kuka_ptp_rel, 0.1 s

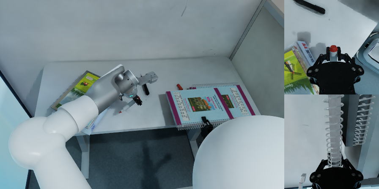R joints -13 38 -30 -113 123 -36 11, 459 -223 86, 100 1 -4, -4 2 -100, 19. L joints -98 29 106 -77 -72 53 -19, 574 91 127, 36 -26 -90, -83 -54 -17, 17. Camera 5 199 920, 59 -14 -79, -11 -99 9

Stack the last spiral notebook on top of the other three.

R: PTP_REL {A1 -3.36, A2 1.69, A3 5.78, A4 0.90, A5 2.86, A6 3.97, A7 1.57}
R: GRIP(0.0)
L: PTP_REL {A1 1.34, A2 -4.60, A3 1.96, A4 4.86, A5 1.07, A6 0.73, A7 -1.62}
L: GRIP(0.0)
